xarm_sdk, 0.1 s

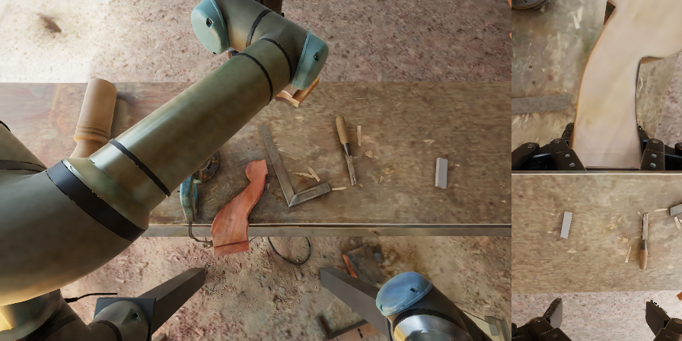R 380 -466 416, 48 1 -88, 1 100 2, 88. L 686 17 137, 0 -1 -100, 97 25 0, 63. Camera 258 32 669, 28 0 -96, 0 -100 0
right.set_servo_cartesian([380.5, -466.4, 415.9, 178.4, 28.8, 178.4])
right.set_gripper_position(850)
left.set_servo_cartesian([685.5, 17.5, 136.6, -179.8, 0.3, 104.3])
left.set_gripper_position(607)

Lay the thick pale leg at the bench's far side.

left.set_servo_cartesian([684.4, 6.8, 70.4, -179.9, -0.1, 101.7])
left.set_gripper_position(211)
